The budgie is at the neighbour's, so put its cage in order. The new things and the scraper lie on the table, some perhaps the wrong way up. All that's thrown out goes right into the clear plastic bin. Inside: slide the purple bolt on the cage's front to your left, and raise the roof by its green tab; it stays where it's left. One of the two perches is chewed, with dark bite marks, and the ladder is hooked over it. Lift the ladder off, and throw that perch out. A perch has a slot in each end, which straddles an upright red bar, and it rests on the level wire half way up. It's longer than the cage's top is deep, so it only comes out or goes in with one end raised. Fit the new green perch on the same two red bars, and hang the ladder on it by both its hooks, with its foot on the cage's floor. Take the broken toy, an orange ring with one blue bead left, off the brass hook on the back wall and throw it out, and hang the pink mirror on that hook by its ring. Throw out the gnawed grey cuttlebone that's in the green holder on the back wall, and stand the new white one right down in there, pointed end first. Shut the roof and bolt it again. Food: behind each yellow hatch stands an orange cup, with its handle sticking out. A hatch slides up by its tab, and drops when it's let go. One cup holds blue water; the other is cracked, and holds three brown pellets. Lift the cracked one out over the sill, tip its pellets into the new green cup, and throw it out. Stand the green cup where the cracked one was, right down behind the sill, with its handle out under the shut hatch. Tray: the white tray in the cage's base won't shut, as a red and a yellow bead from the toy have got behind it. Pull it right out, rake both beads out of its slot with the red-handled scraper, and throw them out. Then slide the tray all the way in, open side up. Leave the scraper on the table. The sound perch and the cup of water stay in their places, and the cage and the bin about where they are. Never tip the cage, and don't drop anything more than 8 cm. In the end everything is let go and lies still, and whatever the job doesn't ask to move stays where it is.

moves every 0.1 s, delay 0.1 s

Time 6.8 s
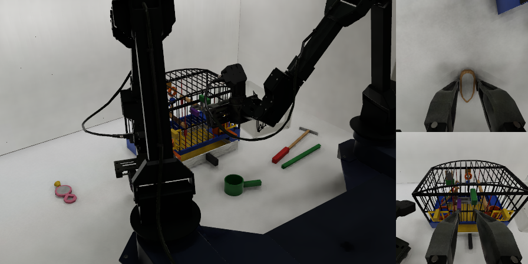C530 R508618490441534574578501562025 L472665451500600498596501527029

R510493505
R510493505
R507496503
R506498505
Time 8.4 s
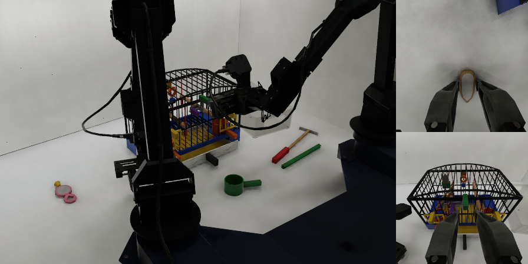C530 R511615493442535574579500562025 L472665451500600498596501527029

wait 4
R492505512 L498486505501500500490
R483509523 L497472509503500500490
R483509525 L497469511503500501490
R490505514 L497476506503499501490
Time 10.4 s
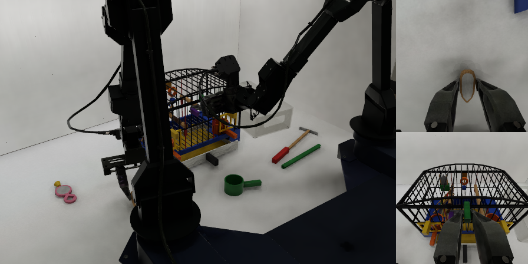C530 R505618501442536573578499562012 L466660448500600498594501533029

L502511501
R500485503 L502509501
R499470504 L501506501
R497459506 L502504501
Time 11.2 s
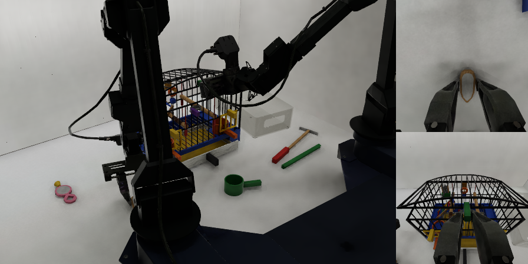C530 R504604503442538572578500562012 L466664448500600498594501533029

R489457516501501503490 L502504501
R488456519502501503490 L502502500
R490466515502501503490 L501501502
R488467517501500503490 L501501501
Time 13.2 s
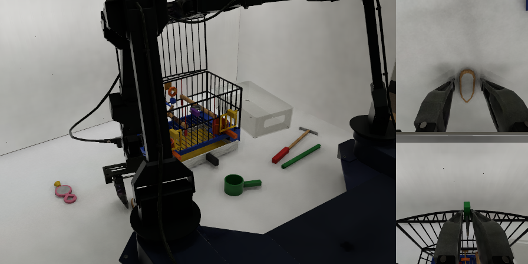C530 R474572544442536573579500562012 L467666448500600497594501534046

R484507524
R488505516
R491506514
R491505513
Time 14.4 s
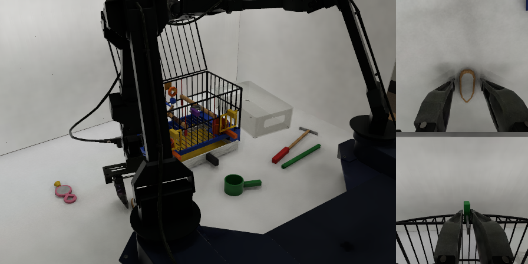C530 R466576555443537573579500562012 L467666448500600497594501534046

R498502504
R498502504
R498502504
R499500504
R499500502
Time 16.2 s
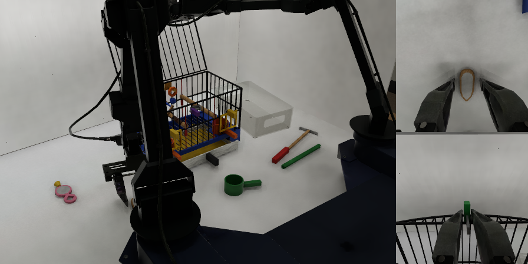C530 R465578556442537573579500562021 L466663448500600499594501534046

R501495499 L497471505
R500494498 L494481504501506502500
R500495498 L492487502500511503500
R501495499 L489491502500514503500
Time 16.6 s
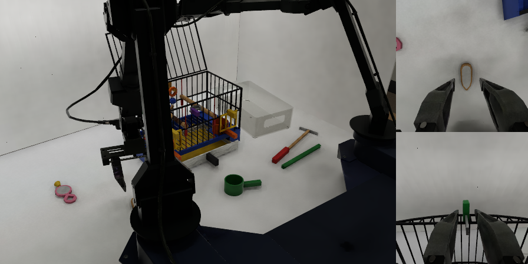C530 R465578556443537573579500562029 L465653449498600500596502527046

R500496498 L488494502501516504500
R509490488 L487497500500517504500
R517486476 L488499497499517503500
R519485471 L490501495499514503500
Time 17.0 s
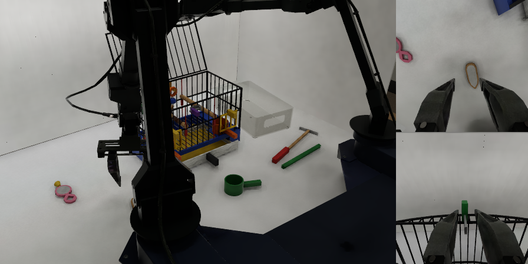C530 R467577556443536574579500561029 L462651448494600501599506509046

R517493467498498499500 L488501496499516503500
R516500468496498497500 L487501496499519504500
R517513472493500496507 L485500496499521504500
R516524473492500494507 L485500496499521505500
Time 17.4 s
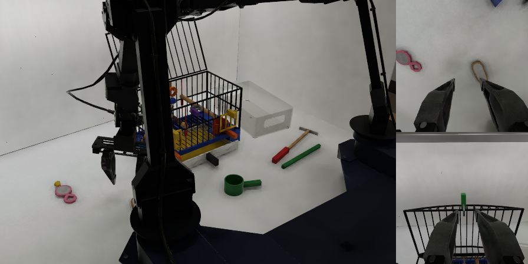C530 R473573547443538573579501562030 L458651447490599502599510487046

R514535475492499493509 L486500496499520505500
R512540475491499493506 L487500496499519505500
R510534480493499494500 L490501496498514503500
R509535480492499494506 L490501496498513503500
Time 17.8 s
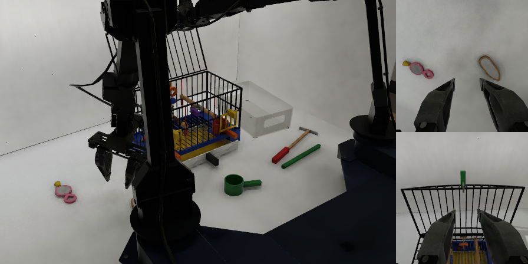C530 R478584540446549568579500561040 L452651446484599505591517462046

R511538480492499494505 L490501497499514503500
R512541478491499494500 L490501497499514503500
R511541478492499494500 L491501496499514503500
R511542478492499493500 L491501496499514503500
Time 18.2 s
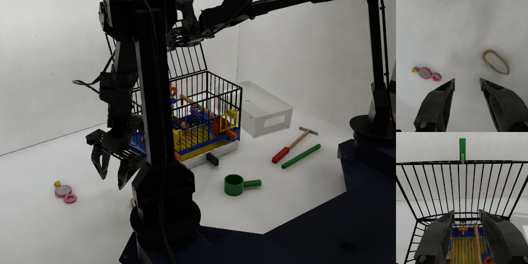C530 R482594536449557564579501561044 L448650446481598507583520448046

R511545477491499493500 L491501496498514503500
R508534483493499495500 L493501497498509502500
R505531487495500496500 L492501496498511503500
R503533489495500496500 L489501497499517504500
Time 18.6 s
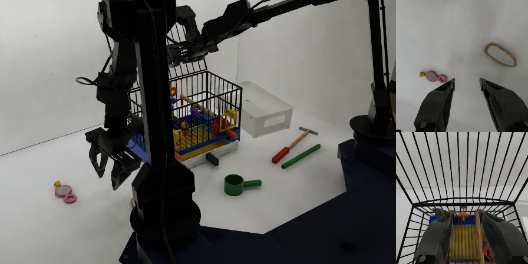C530 R485604531452565559579502561044 L445650446478597510572523434046

R502532491496499496500 L487500497498520505500
R501528495497499496500 L487501497498521505500
R500525497498500496500 L487501497498521506500
R501524499499500497500 L486501497498521506500
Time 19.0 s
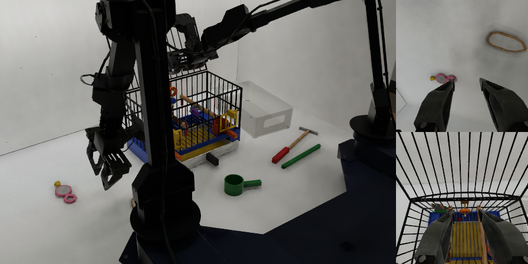C530 R484609530453567558579503561044 L440649446475596514553526419046

R501519499 L487500497497521506500
R502516499 L488500497497521506500
R503515499499500497500 L488500497497520506500
R504515499499501497500 L489501497497520506500
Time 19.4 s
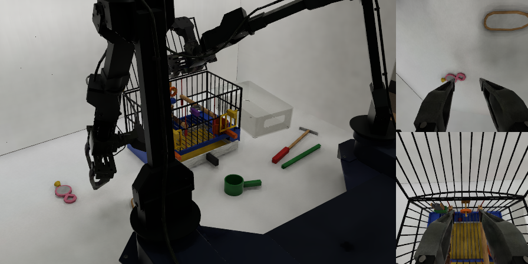C530 R484610530452567558579503562044 L433648447471594520524527407046

R504515499499501497500 L489501497497520506500
R504513499499501497500 L489501497497521507500
R503511498 L490504495497520506500
R502507499 L490507494496520506500
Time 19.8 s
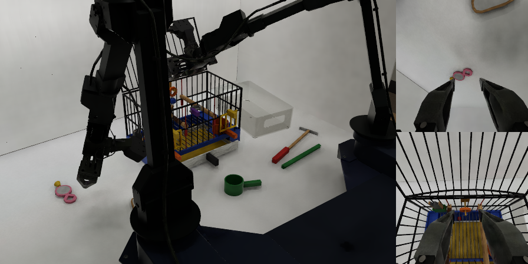C530 R484613530454568557579502561044 L429647448468591525499526403046

R501505498 L491507495496520506500
R500502498 L491506495496520506500
L491505496496520507500
L491505496496520507500
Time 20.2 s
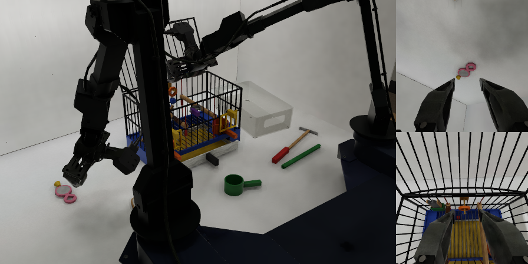C530 R485614530455568557579501561044 L423646449466589532469521407046

L492505496496520508500
L492505496496520508500
L492505496496520508500
L492507496496520508500
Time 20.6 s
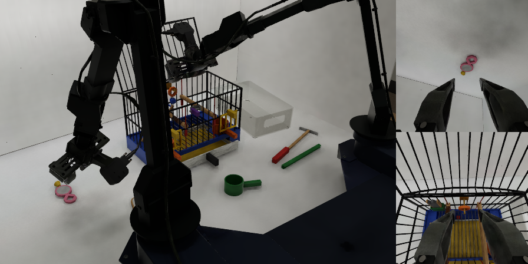C530 R485614530455568557579501561044 L419644451464585538444513418046

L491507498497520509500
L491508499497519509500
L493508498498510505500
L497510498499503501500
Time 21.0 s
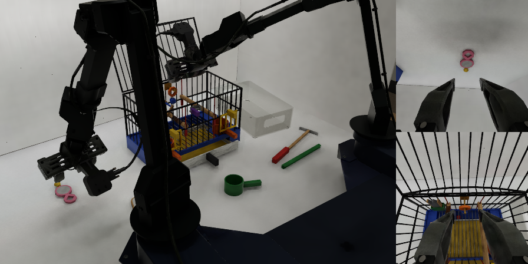C530 R485614530455568557579501561044 L416645452464583543426503433046

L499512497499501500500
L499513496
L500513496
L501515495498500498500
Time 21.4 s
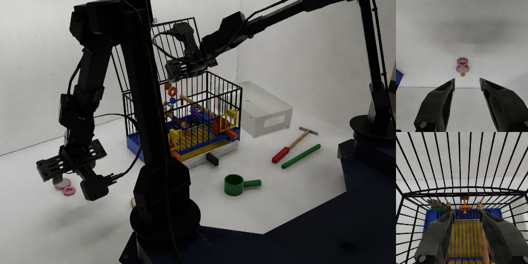C530 R484614530455568557579501561044 L416647453463582545424501435046

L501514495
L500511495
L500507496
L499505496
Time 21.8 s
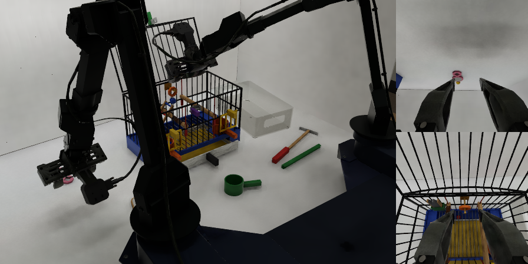C530 R484614530455568557579501561044 L416649453464582544424502435046

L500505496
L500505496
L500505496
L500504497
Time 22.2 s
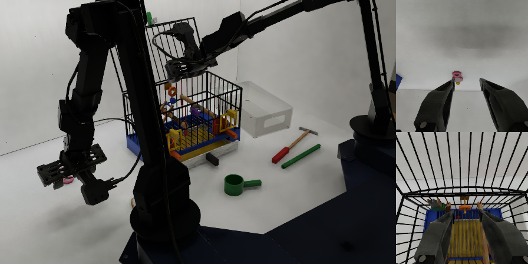C530 R484614530455568557579501561044 L416650452464583544424502435046

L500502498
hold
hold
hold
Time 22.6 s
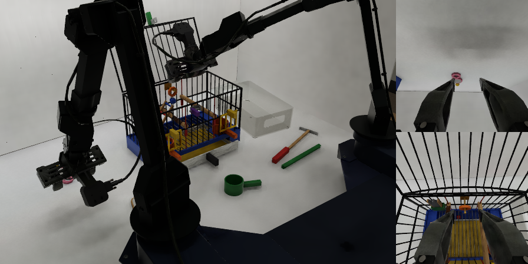C530 R484614530455568557579501561044 L416650452465583543424501435046

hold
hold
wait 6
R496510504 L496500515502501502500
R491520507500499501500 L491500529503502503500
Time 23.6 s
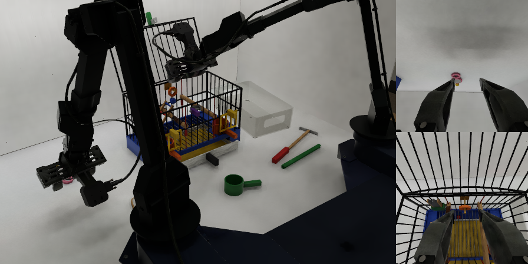C530 R484615530455568557579501561044 L415650452465583543424501435046

R488526510 L488498541505502504500
R490518512 L486496546505503504500
R494509512 L486495545505503505500
R496503512 L487495539504502505500
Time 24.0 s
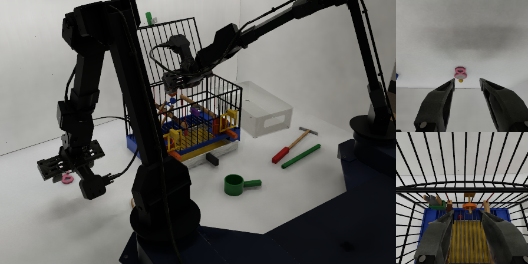C530 R481624531454569556578501563044 L411651465462580547423501437046

R497501511 L490496532504502504500
R497500510 L494495522503501502500
R497499510 L496495512
R497499510 L498494508
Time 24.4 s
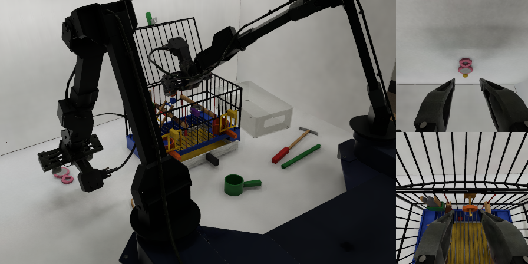C530 R481625532454569556578501563044 L409651471461578549422501437046

R497498510 L499495507
R497499510 L499495506
R496499511 L498494507
R497501511 L499496505
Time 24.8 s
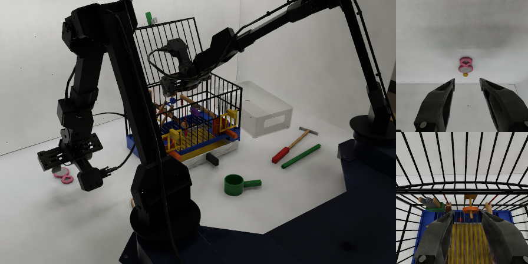C530 R480626532454569556578501563044 L409651472461577550422501437046

R499503511 L499497504
R501503509 L500498502
R500500508
R501499507
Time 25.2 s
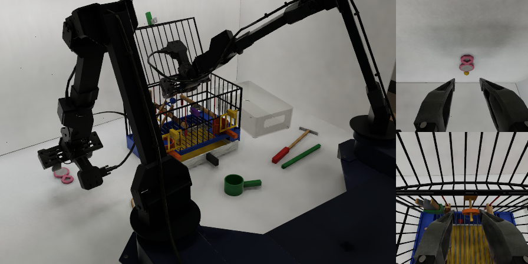C530 R479628534453568556578501563044 L409650473461577550422501438046

R502499506
R501498507
R501498507
R501498506
R500498504
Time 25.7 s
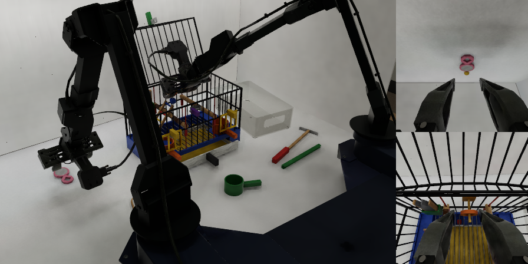C530 R480628535454568557578501562044 L409650473461577550422501438046

R499499501
R499499501500500499460
R499497500500500500460
R499499500500500500469
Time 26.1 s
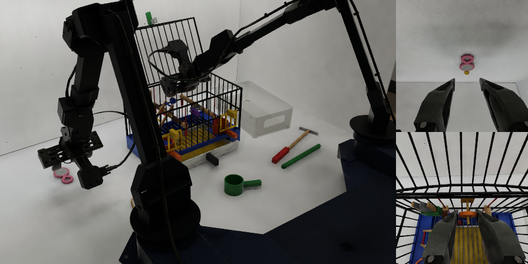C530 R480628535454568557579502562028 L409650473461577550422501438046

R500500500500500499473
R500500499500500499473
R500499499500500500473
hold
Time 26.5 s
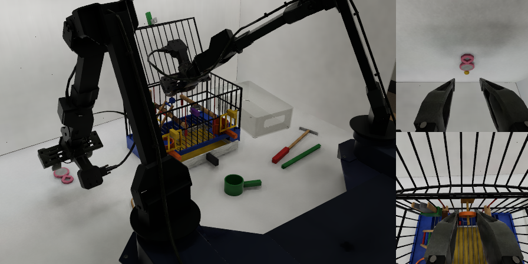C530 R480628535454568557579502562028 L409649473461577550422501438046

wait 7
R501497500
R501495497
R501492496
R501489496501499501490
R501490496
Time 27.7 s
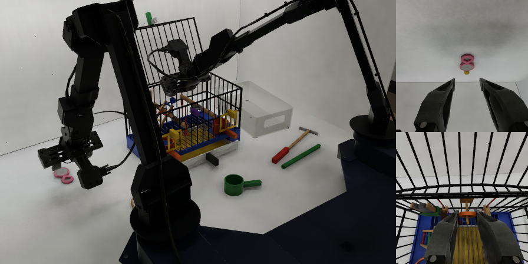C530 R480627536455568557579502561028 L409649473461577550422501438046

R501493495
R501495494500499500490
R501496494
R500495494
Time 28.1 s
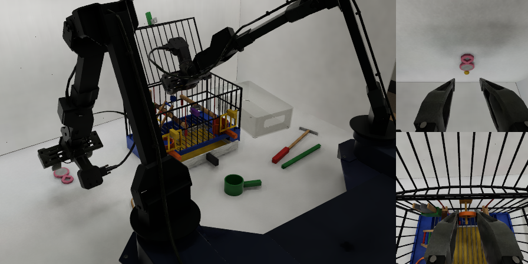C530 R481626536454568557579502561028 L409649473461577550422501438046

R500496494
R500497495
R499497494
R499497496
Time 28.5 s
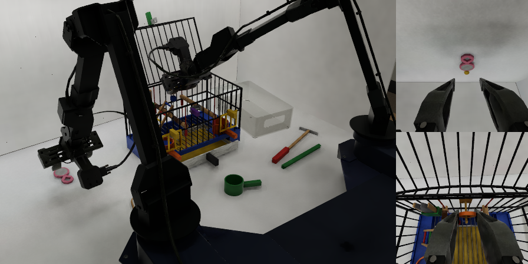C530 R481626535454568557579502561028 L409649473461577550422501438046

R499498496
R500499498
hold
hold
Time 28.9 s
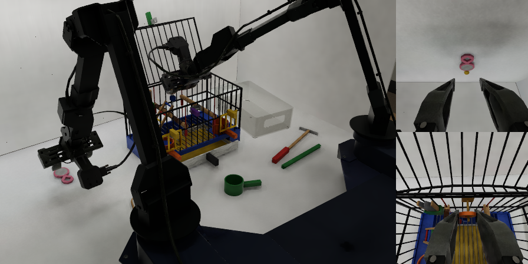C530 R480625534454568557579502562028 L409649473461577550422501438046

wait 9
R501500500 L498512502498500499500
R501500498 L497520503497500497500
R502500497 L497525503496499496500
R502500497 L496523502496499497500
L497515501497499498500
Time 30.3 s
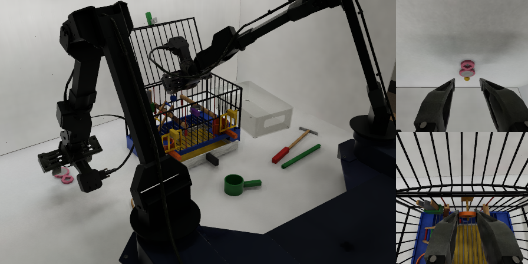C530 R481625534454568557578501562028 L408655474462579548422501438046

R502501498 L498512502
R502501496 L499512502
R503501495 L499512503
R503500495 L498510503499500499500
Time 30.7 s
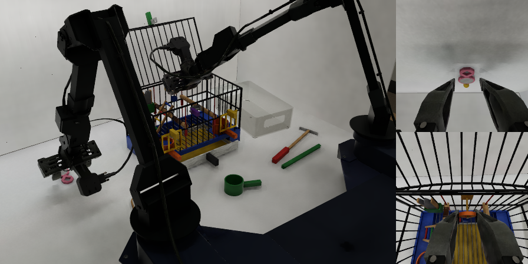C530 R482625533454568557578501562028 L407660474463581546422500437046

R503500496 L499509502
R503501496 L499508502
R502500496 L499509501
R502501496 L499508502
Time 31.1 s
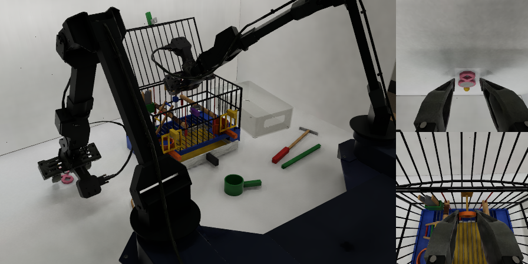C530 R483625532454568557578501562028 L406662475464581545422500437046

R501501498 L500506501
R501502499 L500504500
L499502501
R501502500 L500502500
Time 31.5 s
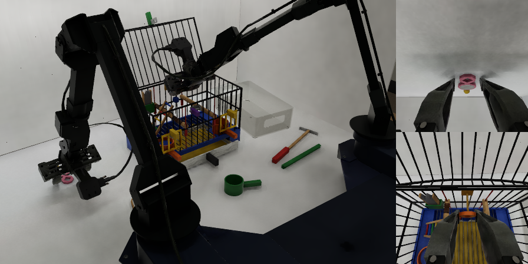C530 R483625531454568557578501562028 L406663475464582545422500437047

L500502500500500499460
L499501500500500499460
L500501500500500499468
L500501499500499500472
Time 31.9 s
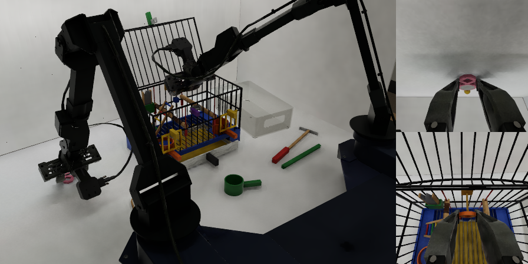C530 R483625531454568557579502562028 L406663476464581546422501438029

L500501499499499500472
L501501499499500499472
hold
hold
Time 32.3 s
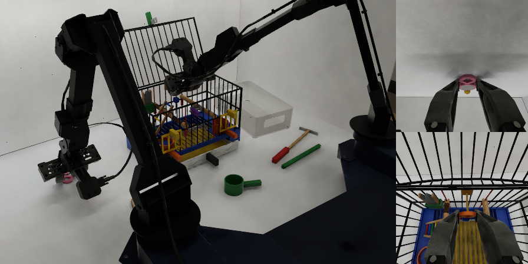C530 R483625531454568557579502562028 L406663476464582545422501437029

hold
hold
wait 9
R502500498 L502486500502498500490
R504500494 L504471501503496499490
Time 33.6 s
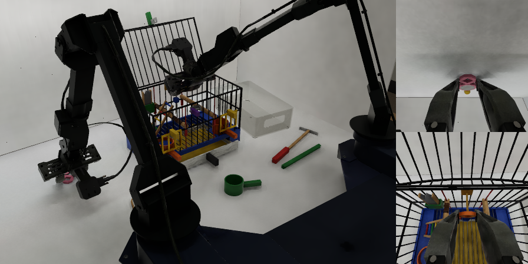C530 R483625531454568557579502562028 L406663476465582545422501438029

R504499494 L504465503504495499490
R504498492 L505466510505492497490
R506498492 L505469514506489495490
R504498494 L510471516507485492490
